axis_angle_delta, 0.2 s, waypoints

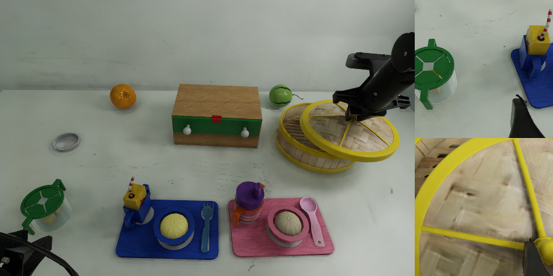R 505 -328 145, 44 -5 -90, -12 -99 -1, 19. L 186 249 172, 80 -20 -57, -25 -97 0, 32. Camera 12 19 520, 74 -1 -67, -1 -100 1

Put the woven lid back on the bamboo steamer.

right position: 4.8 3.0 0.5; rotation: -0.10 -0.31 0.95 4.7; gripper: 0.7
left position: 0.0 0.0 0.0; rotation: 0.54 -0.84 -0.10 0.2; gripper: 3.3
